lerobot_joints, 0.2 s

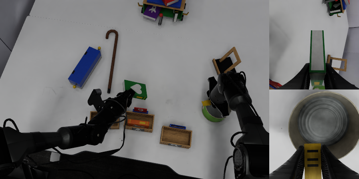R joints 8 111 -77 -6 55 76, 389 -272 86, 11 -7 -99, -90 -43 -7, 19. L joints -53 94 -41 -56 -32 -41, 329 38 159, 81 -35 -47, 35 -35 87, 18. Camera 30 -37 944, 38 7 -92, 19 -98 0
{"right_j1.pos": 7.9, "right_j2.pos": 110.7, "right_j3.pos": -77.0, "right_j4.pos": -6.1, "right_j5.pos": 55.5, "right_j6.pos": 75.8, "right_grip.pos": 19, "left_j1.pos": -52.7, "left_j2.pos": 94.2, "left_j3.pos": -40.7, "left_j4.pos": -55.6, "left_j5.pos": -32.1, "left_j6.pos": -41.0, "left_grip.pos": 18}

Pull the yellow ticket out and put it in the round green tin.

{"right_j1.pos": 5.2, "right_j2.pos": 111.2, "right_j3.pos": -78.2, "right_j4.pos": -10.8, "right_j5.pos": 57.2, "right_j6.pos": 71.2, "right_grip.pos": 0, "left_j1.pos": -46.1, "left_j2.pos": 85.4, "left_j3.pos": -34.6, "left_j4.pos": -52.1, "left_j5.pos": -20.3, "left_j6.pos": -46.7, "left_grip.pos": 0}
